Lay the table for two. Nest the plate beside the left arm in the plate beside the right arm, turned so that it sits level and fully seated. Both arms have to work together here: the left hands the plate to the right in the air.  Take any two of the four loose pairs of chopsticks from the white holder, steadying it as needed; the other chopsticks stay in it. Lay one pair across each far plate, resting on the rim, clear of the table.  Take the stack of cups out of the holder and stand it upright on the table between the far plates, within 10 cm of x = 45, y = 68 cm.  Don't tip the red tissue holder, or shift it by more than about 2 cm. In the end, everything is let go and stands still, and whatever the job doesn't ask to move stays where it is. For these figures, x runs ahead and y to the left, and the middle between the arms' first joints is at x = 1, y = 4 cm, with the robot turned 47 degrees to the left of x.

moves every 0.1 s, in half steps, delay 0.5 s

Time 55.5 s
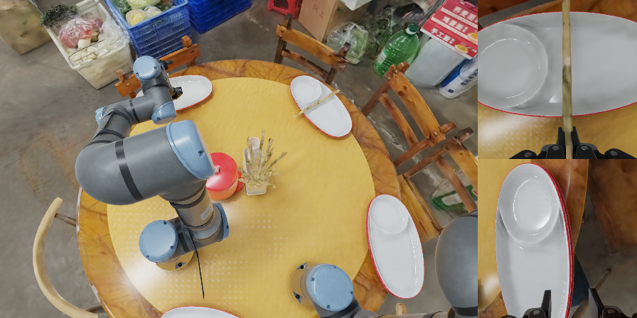C566 R672734283451587501587549499040 L432737420497595532596494526008

L483508496513496509493
L488506497509496507493
L492504497506498503493
L494504499
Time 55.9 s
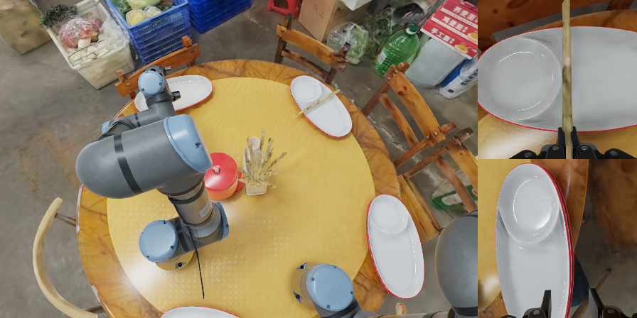C566 R672734283451587501587549499040 L428741421489590542596498529008

L496502498
hold
hold
hold
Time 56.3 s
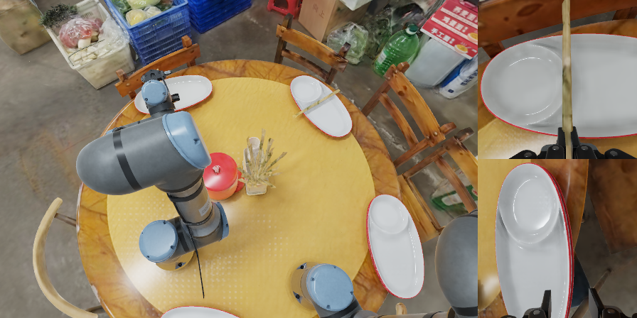C566 R672734283451587501587549499040 L426741421485587548595500531008

hold
L500514500
L500524502
L500534502
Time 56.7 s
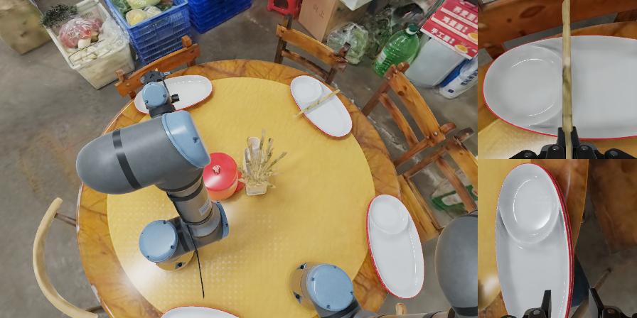C566 R672734283451587501587549499040 L426741421484586549595500531008

L500540502
L500542502
L500544502
L500544502
L500544502
L500544502
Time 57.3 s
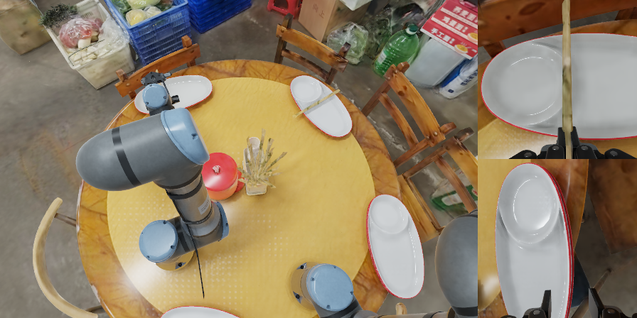C566 R672734283451587501587549499040 L426744421484586549595500531008

L502544500
L502538500
L502532500
L502524500
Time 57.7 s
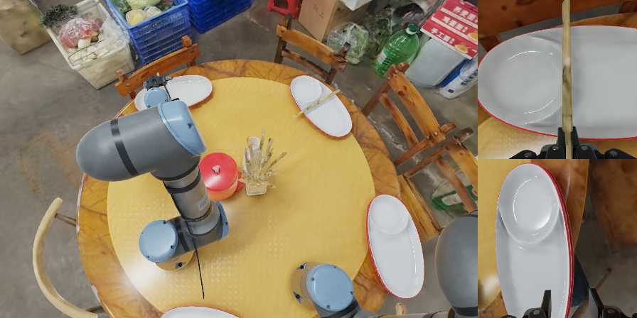C566 R672734283451587501587549499040 L425749421484586549595500531008

L502518500
L502512500500500500517
L502508500500500500517
L502504500500500500517
